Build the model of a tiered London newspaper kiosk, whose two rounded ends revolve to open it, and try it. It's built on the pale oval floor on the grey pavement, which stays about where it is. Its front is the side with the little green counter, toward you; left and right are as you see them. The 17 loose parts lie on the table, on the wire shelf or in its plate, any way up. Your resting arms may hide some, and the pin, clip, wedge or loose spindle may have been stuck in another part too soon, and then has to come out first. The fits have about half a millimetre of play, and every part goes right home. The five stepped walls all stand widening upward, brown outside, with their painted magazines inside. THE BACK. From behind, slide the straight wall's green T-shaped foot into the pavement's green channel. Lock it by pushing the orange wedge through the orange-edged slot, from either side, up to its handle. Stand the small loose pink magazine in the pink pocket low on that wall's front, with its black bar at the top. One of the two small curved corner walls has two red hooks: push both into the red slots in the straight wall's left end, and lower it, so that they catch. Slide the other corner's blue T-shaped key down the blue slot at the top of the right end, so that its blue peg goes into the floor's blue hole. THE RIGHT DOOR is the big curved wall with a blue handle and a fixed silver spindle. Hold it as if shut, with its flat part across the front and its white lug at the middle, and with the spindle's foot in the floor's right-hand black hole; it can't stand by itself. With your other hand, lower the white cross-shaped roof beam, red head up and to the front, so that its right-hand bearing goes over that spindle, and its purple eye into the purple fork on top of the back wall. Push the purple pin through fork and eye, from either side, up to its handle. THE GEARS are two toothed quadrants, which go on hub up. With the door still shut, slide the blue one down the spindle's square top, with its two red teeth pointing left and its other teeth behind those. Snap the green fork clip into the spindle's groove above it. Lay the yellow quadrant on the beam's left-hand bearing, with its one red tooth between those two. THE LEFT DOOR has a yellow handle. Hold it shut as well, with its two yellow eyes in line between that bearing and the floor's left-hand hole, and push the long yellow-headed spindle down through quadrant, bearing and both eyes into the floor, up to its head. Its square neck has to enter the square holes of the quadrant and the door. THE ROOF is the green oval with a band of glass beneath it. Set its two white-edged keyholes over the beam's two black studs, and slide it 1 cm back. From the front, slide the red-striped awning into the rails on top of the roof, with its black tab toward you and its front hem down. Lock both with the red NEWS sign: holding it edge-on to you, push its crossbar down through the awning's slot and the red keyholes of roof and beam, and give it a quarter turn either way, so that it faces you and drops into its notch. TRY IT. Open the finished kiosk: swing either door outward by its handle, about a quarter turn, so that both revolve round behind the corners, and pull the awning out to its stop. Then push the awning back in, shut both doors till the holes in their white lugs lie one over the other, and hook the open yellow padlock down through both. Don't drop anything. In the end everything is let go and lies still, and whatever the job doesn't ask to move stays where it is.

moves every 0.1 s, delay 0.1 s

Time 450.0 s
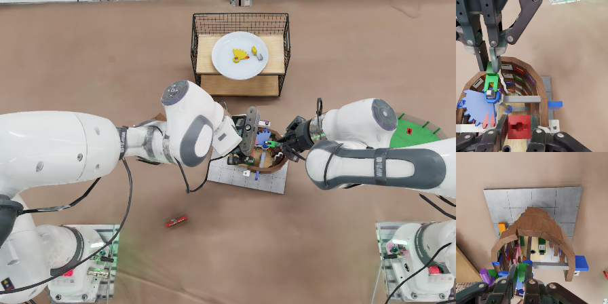C571 R529720333452587512479501402011e626594267 L510722326549587492480502402026e402600275

R498500499
R498500499
R498500499
R499500498
hold
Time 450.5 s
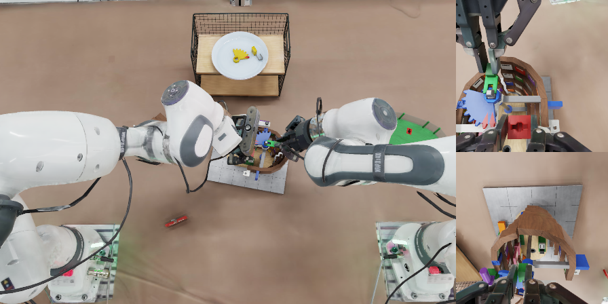C571 R528720334451587511479501402011e625594267 L510722326549587492480502402026e402600275

hold
hold
R499500500
R497500501
R495500502
R493500502
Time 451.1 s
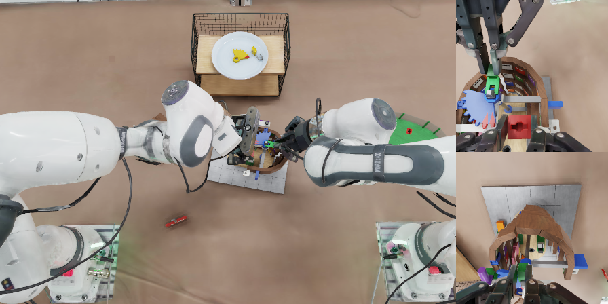C571 R528721333451587511480501402011e625594268 L510722326549587492480502402026e402600275

R492500502 L502500500
R490500502 L503500500
R489500502 L504500500
R488500502 L506500499
R489500502 L507500499
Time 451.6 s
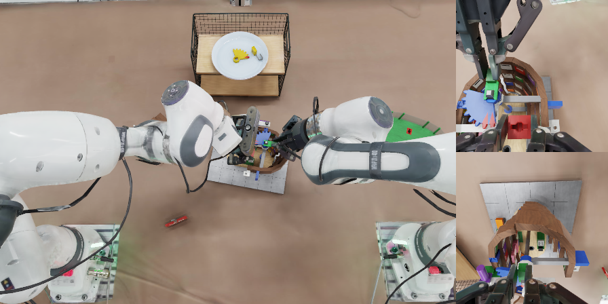C571 R526721334451586510480500402011e624595269 L510722326549587492481501402026e402600275

R490500502 L508500499
R490499502 L508500499
R491499502 L508500499
R491499501 L508500499
R491499501 L508500499
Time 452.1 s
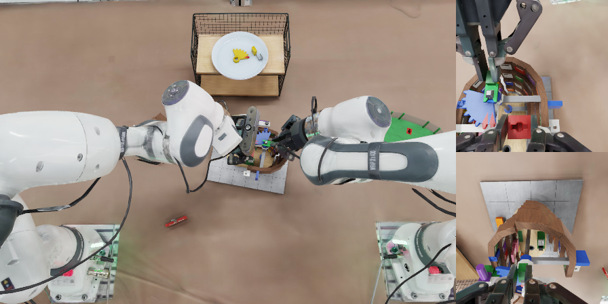C571 R526721334451587510480500402011e624595269 L510722326549587492481501402027e402600275

R491499501 L508500499
R491499501 L508500499
R491499501 L508500499
R491499501 L508500499
R491499501 L508500499
R491499501 L508500499
R493499501 L506500499
R496499500 L504500500
R498499500 L502500500
R499499499 L501500500
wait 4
R499499499500501500523 L501500500500501500522
R499499499500501500523 L501500500500501500522
R499499500500501500523 L501500500500501500522
R500499501500500500512 L499501501500500501515
R503500503 L495505500
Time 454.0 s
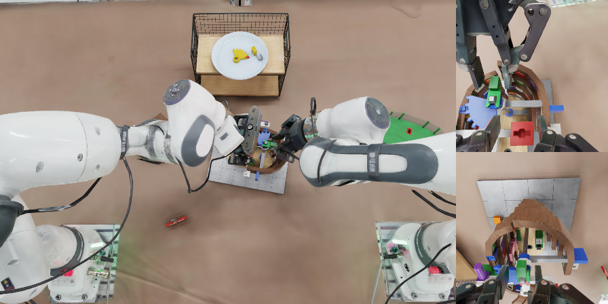C571 R525720333451586510480500402034e624595269 L512721326550586492480502402048e403600275

R504500504 L493506500
R504500504 L493505500
R503500503 L494503500
R502500501 L495501500
L495500499
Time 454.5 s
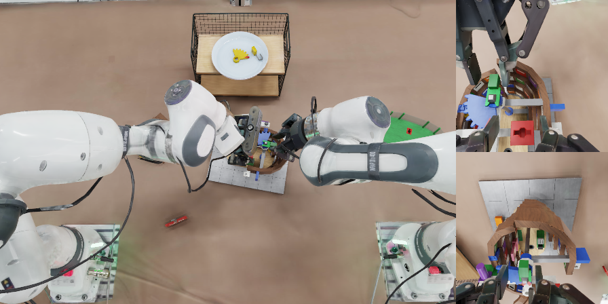C571 R525720334451586510479500402034e624595269 L511722327549587492480502402048e403600276

L496499499
L497499498
L498498498
L498498498
L499498498
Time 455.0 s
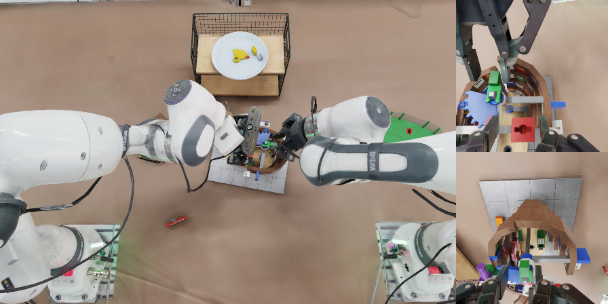C571 R525720334451587510480500402034e624595269 L510723327548587492481501402048e403600276

L499497498
L499497498
L499497498
L499497498
L499497498
L499498499
hold
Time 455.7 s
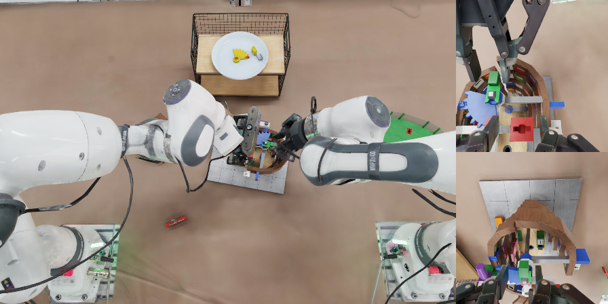C571 R525721334451587510480500402034e624595269 L510722326549587492480501402048e403600276

hold
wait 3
R502497499 L499498500
R504494499 L497494501
R507489499 L493488501
R510483498 L490482501
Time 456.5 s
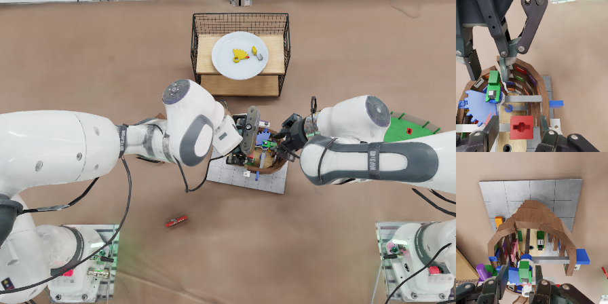C571 R525720334451587509481500402034e625595268 L510721327548587492480501402048e401599275

R517471496 L484471502
R524462494 L478462503
R542457497504494496500 L477461515499495501500
R558456500509485492500 L478464526498491503500
R574465508514472487500 L484477538497485505500
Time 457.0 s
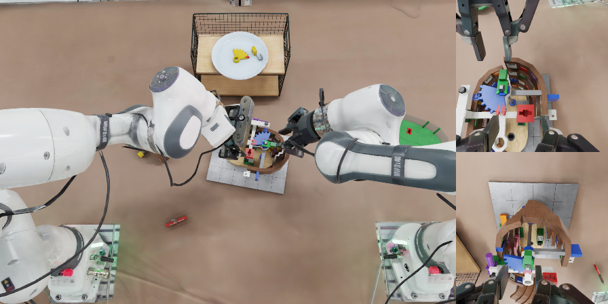C571 R531711334452587507487501401034e632594260 L504711329548588492483501402048e394597272

R582474513518462484500 L491488546496482506500
R585483517518455483500 L499496551496480506500
R583487519517452482500 L505499554496480506500
R580489520515450482500 L509502557496480506500
R577489521513448483500 L512504559496479506500
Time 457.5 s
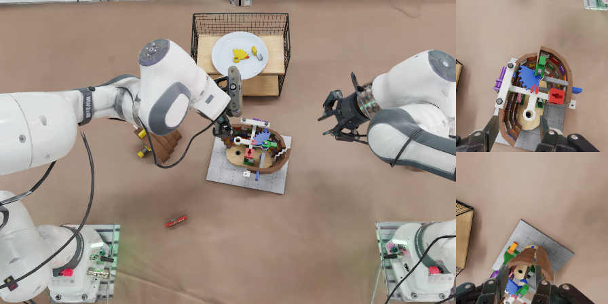C571 R561703340469595505542518411034e645596245 L497704343542591499507496400048e391596273

R575487522511447483500 L513506561496479506495
R573484524509446484500 L513506561497479506495
R572482525506446485500 L513506562497479506495
R571482526504446485500 L512505562498479506500
R558484523502455487500 L512505562498479505500
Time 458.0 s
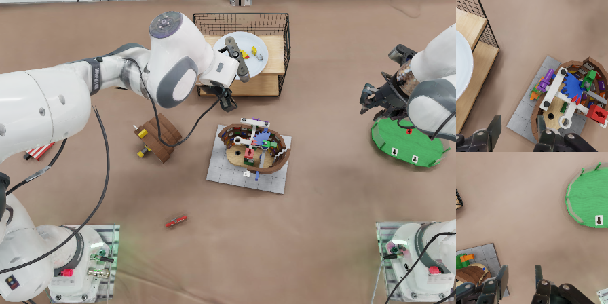C571 R596700348491600500595509471034e650597243 L496703364532594507539493408043e398599280

R544487521501464490500 L512505561498479505500
R523491515501478493500 L512505561499479504500
R508494512501488496500 L512505562499479504500
R500497510501494498500 L512506562500479504500
R498498510501497498500 L512506562500479504500
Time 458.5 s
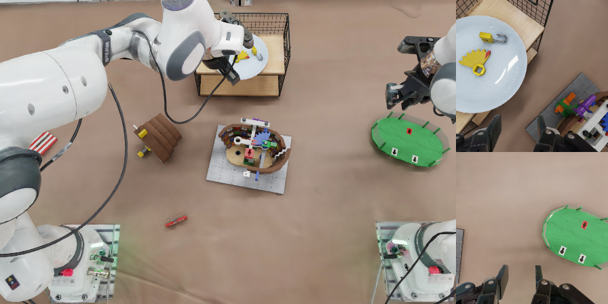C571 R607697351499600500600501500034e651597243 L495702381525596513562494422043e404604287

R497498509 L513507562501479504500
R497498509 L513507562501479504500
R496498509 L513508554501483503500
R497499507 L513509546501486502500
R498501505 L514510532501492501500
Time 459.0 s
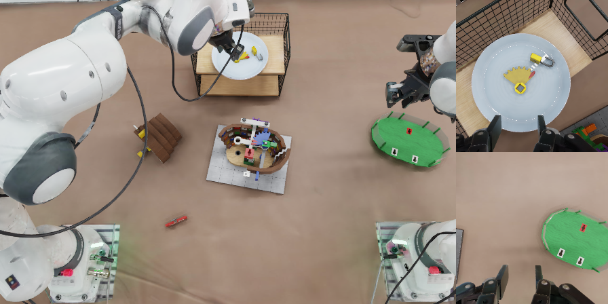C571 R607696353500600501600500502034e651597244 L494701399516597519581498442043e412611294

R499501503 L513510521501497501500
L512509514
L510509510
L509508509
L509509509
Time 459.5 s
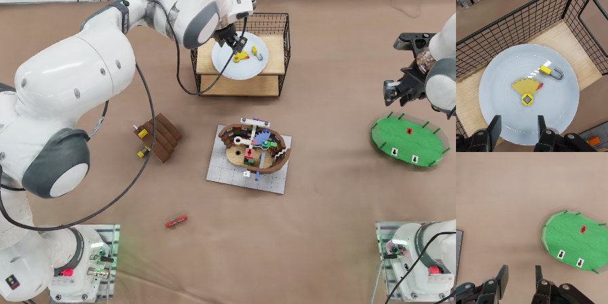C571 R607696354501600500600499502034e650596246 L495701404514597520584499446043e415614297

L509508509
L508506507
L506503504
L504500501
L501497499
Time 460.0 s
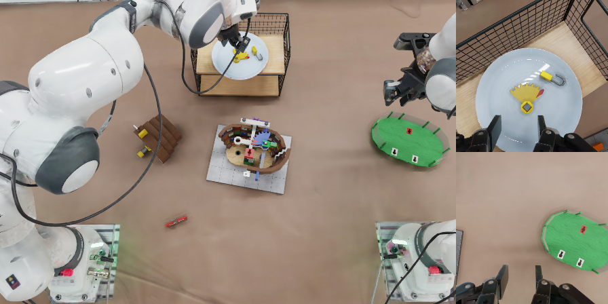C571 R607696354501600500600499502034e650596246 L497704406514597521584500446043e417617299

L499496498
L498497497
L498499497
L498499496
L498499496
L498499496
L498499496
L498499496
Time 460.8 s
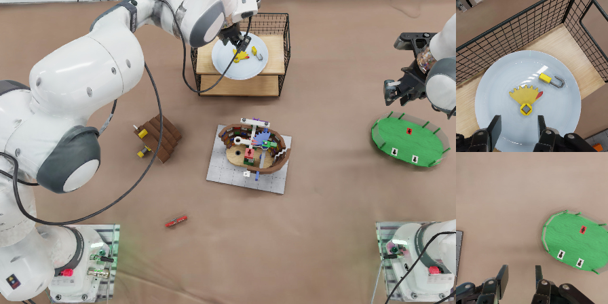C571 R607696354501600500600499502034e650596246 L497703407514597521584499446043e417617300

L498499497
R500501498 L498500497
R500502498 L498500497
R500502498 L499501498
R500502498
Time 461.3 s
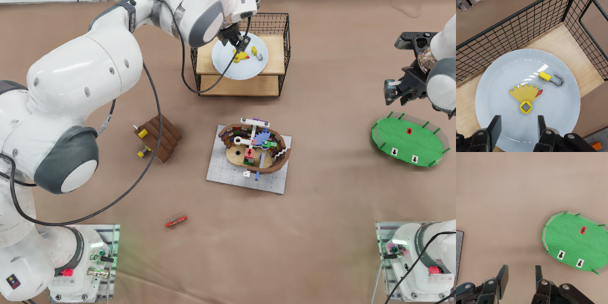C571 R607696354500600501600500502034e650597246 L497703406514597520584499446043e416617299

hold
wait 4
L502504503
L504509504
L506517506
L508525508
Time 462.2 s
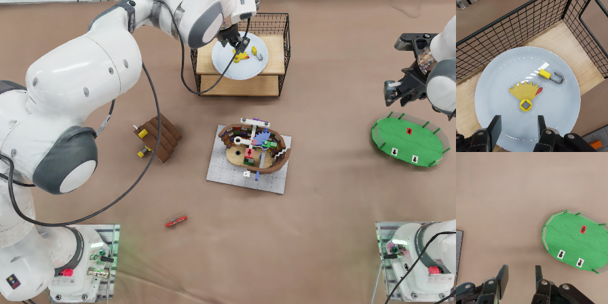C571 R607696354500600501600500502034e650597245 L497704405514597520584499445043e417617299

L510530511
L511532513
L510529513
L509524513
L509519513
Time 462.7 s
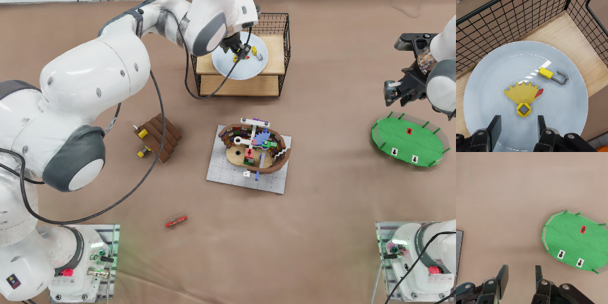C571 R607696354500600501600500502034e650597245 L498712406513597520584500445043e418619301

L510516513
L510515512
L510514512
L510513512
L510511512
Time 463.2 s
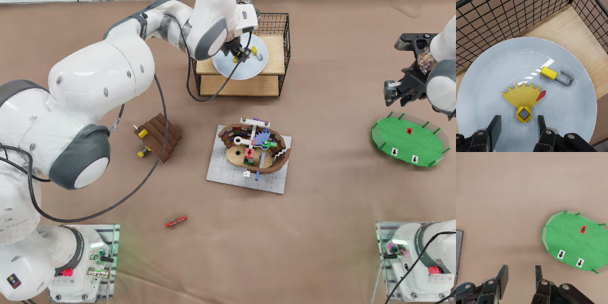C571 R607696354500600501600500502034e650597245 L498717406513597520584500445043e419621302

L510508511
L510506511
L510505511
L510505511
L510505511
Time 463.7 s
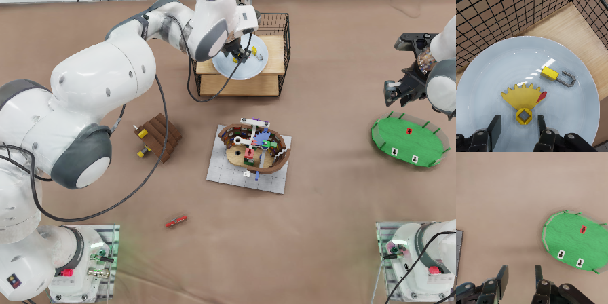C571 R607696354500600501600500502034e650597245 L498718407513597520584500445043e420622303

L509505510
L508503507
L505501504
L503498501
L501497499
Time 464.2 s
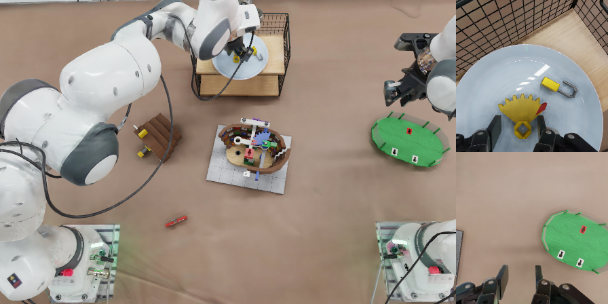C571 R607696354500600501600500502034e650597245 L500720410514597520584499446043e421625305

L499497498
L498498498
L497499497
L497499497
L497499497
L497499497
L497499497
L497499497
L498499497
L498499497
L498499497
L498499497
L498499497
L499500498
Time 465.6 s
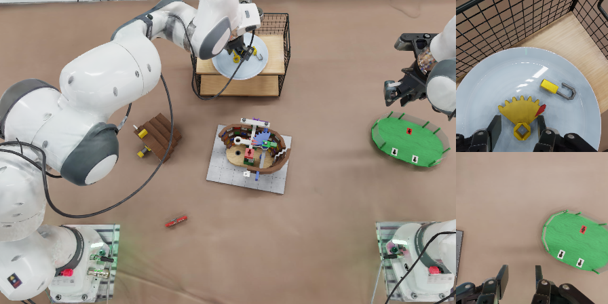C571 R607696354500600501600500502034e650597245 L500719410514597521584499446043e421625305

hold
hold
hold
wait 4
L500500501500500501460
L500500501500500501460
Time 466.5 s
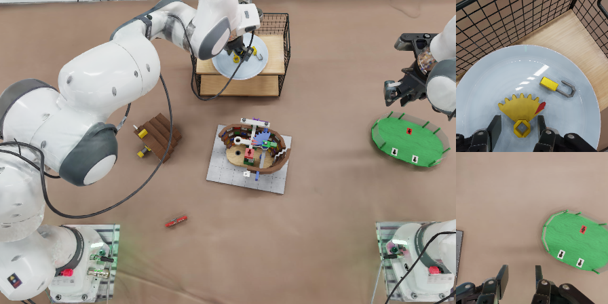C571 R607696354500600501600500502034e650597245 L500719409514597520584499445043e421625304

L500500501500500501460
L501499502500500501473
L501499502500500501480
L501499502501500500480
L501499503501500500480
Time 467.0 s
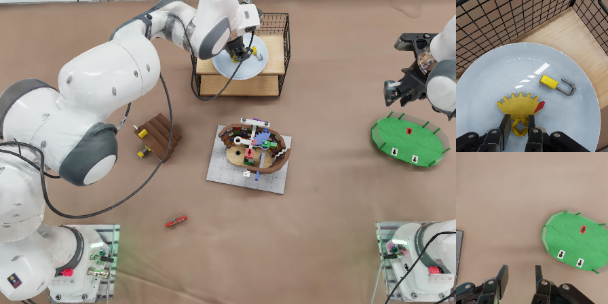C571 R607696354500600501600500502034e650597245 L500720409514597519584499445021e421625304

L501500503
L501500503
L501500503
L501500502
L500501502
L500501502
L500501502
L500501502
L500501502
L500501502
L500501502
L500501502
L500501502
L500501501
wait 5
L500493500
L500487500
L500468497
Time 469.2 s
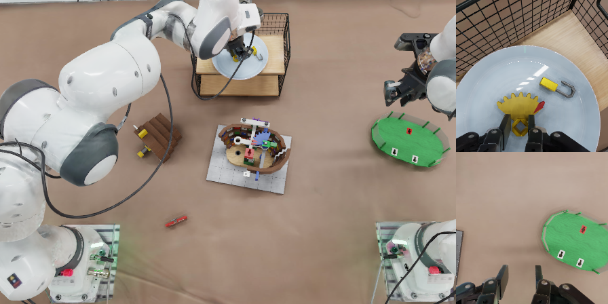C571 R607696354500600501600500502034e650597245 L501718410514597521584500445021e421624304

L499451492499501500490
L497452474498503501490
L494459458497505501490
L492475445497506501490
L490488436497507501490
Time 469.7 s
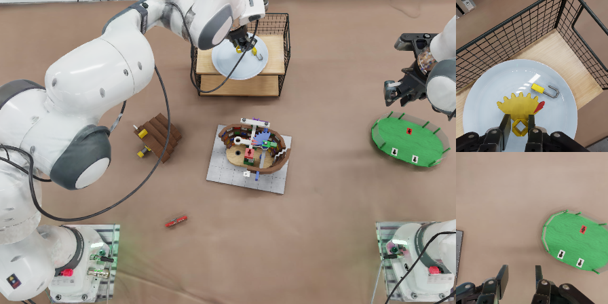C571 R607696354500600501600500502034e650597245 L503706407515596522582501442021e419620301

L488496432497508501490
L488498431497508500490
L487497432497509500490
L487496432498509499490
L487495433498509499490
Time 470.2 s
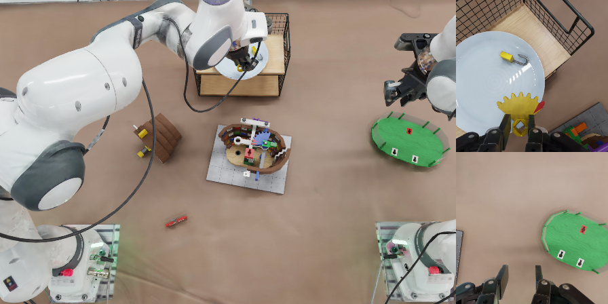C571 R607696354500600501600500502034e650597245 L503704388515597519576501435021e414611292

L487495433499510499490
L487494433499510499490
L487494434499510499490
L487494434499510499490
L486494435499510500490
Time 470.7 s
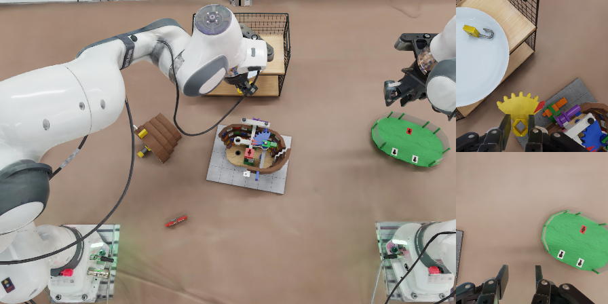C571 R607696354500600501600500502034e650597245 L504704369518597517569500428021e407604283

L486494436500510500490
L487494436500510499490
L488500441500509499490
L488505445500508499490
L488513459500506499490
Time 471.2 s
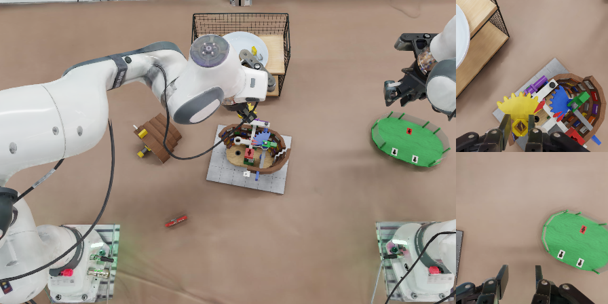C571 R607696354500600501600500502034e650597245 L504704349519597514561500421021e400599276

L490519471500504499490
L491522482
L493523488
L495520492
L497517493
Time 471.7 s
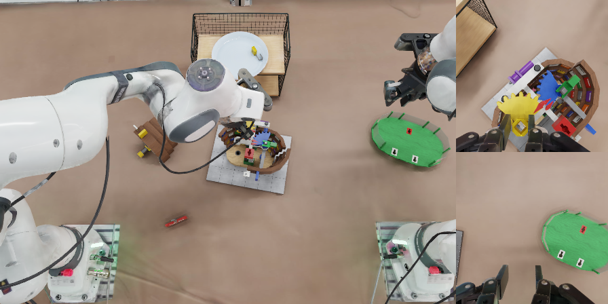C571 R607696354500600501600500502034e650597245 L502711342521597514558500419021e399598275

L498512493
L498507493
L498503493
L497501492
L497501492
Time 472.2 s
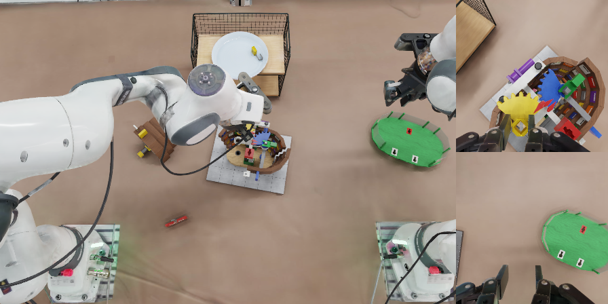C571 R607696354500600501600500502034e650597245 L503714342520597514558500418021e401599275

L497501493
L496501495
L495500496
L495500497
L495500497
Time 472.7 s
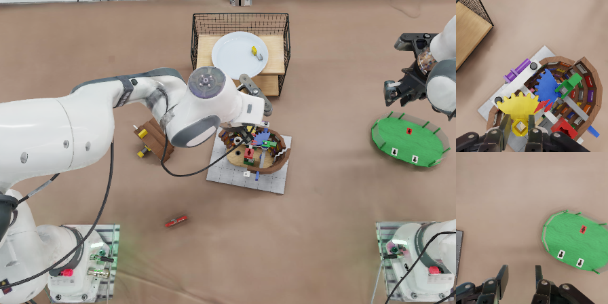C571 R607696354500600501600500502034e650597245 L503714341521597514557500418021e400599275

L496500497
L497500498
hold
L502496501
L503494501
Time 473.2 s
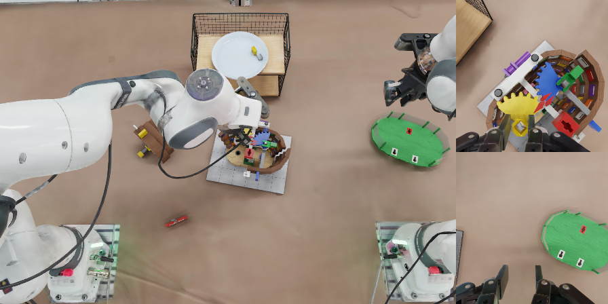C571 R607696354500600501600500502034e650597245 L501716340520597514557500418021e400599275

L503495501
L503496501
L502499501
hold
hold
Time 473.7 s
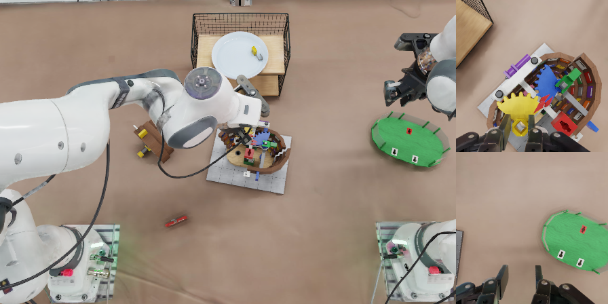C571 R607696354500600501600500502034e650597245 L502714340521597514557499418021e399598275

hold
L501503500
L501506500
L500510499501501500490
L500514497
L499517497
L500519497502501500490
L501518499
L502517500
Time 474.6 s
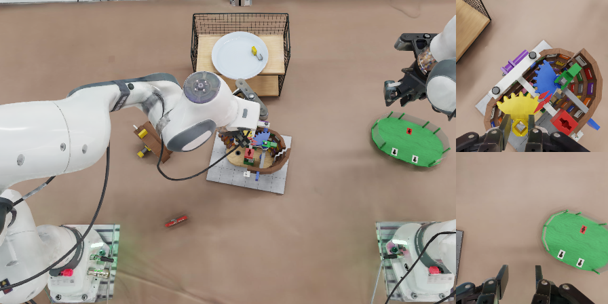C571 R607696354500600501600500502034e650597245 L501717339521597514556499417021e399599275

L502514501
L503512502
L503510502
L503508502
L503508502
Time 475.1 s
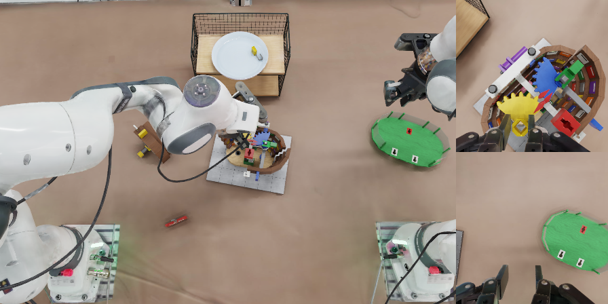C571 R607696354500600501600500502034e650597245 L501719339521597514556499417021e400599275

L502508502
L502507502
L501505501
L501503501
hold
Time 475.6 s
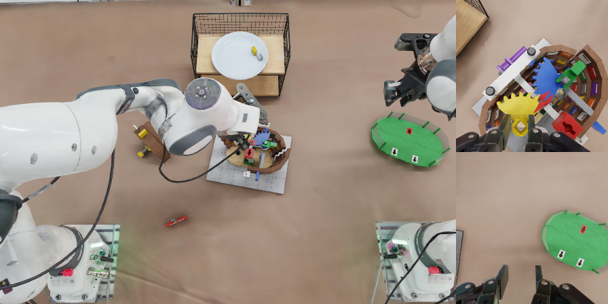C571 R607696354500600500600500502034e650597245 L501721339522597514556500417021e401599276

hold
L500498500
L500498500
L500498500
L500498500
